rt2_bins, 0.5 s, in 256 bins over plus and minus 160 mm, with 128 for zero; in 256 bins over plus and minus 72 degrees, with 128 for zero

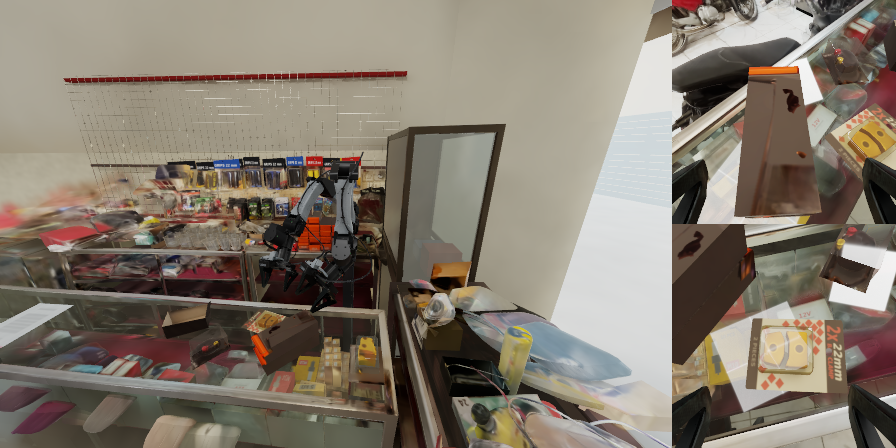R 254 405 188, 12 63 -77, 98 -21 -3, 89. L 108 513 217, 64 55 -53, 67 -74 4, 97. Camera -60 1127 671, 11 -94 -31, -99 -11 -1

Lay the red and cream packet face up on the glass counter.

1 128 128 128 128 128 128 22 128 128 128 128 128 128 1
